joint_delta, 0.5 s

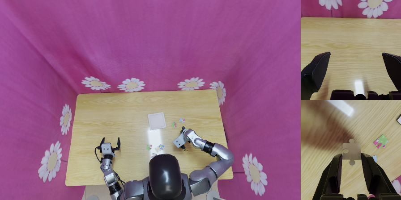R joints -55 -67 57 -23 -24 22 69, 268 -161 59, 23 2 -97, 80 56 21, 28. L joints 7 23 33 -26 -25 32 -27, 271 278 99, 94 -9 -31, -9 -100 2, 82. Camera 53 55 1151, 39 -3 -92, -9 -100 -1

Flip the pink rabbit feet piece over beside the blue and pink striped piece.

R454528613580258481500489
